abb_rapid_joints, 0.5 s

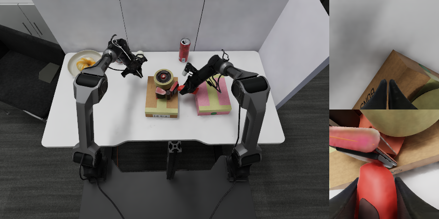R joints 14 118 -79 45 60 -78, 355 -85 93, -11 62 -78, 89 -29 -36, 33. L joints -15 127 -105 -19 67 -36, 443 133 98, 1 -33 -94, 51 -81 29, 0. Camera -187 14 934, 46 -1 -89, 0 -100 1
T_ROB_R: MoveAbsJ [14.4,118.2,-78.6,45.3,60.4,-78.4], vmax, fine, tool0;
T_ROB_R: g_MoveTo 33.3;
T_ROB_L: MoveAbsJ [-15.5,126.8,-105.1,-19.4,67.1,-36.5], vmax, fine, tool0;
T_ROB_L: g_MoveTo 0.0;

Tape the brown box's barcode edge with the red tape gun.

T_ROB_R: MoveAbsJ [13.7,118.5,-79.3,46.6,65.6,-83.6], vmax, fine, tool0;
T_ROB_R: g_MoveTo 0.0;
